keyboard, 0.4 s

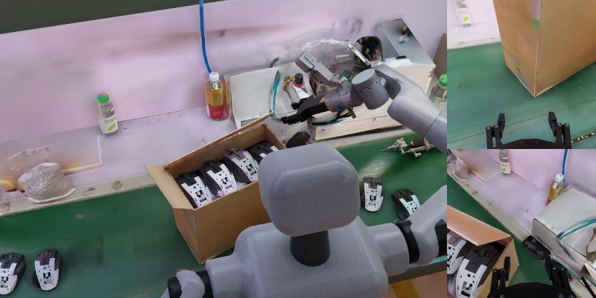R 186 1140 1098, -66 67 35, 50 4 86, 56. L -89 1398 726, 2 38 93, 100 -1 -2, 70. Camera 1440, 0 76 65, 100 0 0

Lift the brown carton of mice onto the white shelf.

R> d5 f4 s16 e5 j1 x12 L> d8 f1 w7
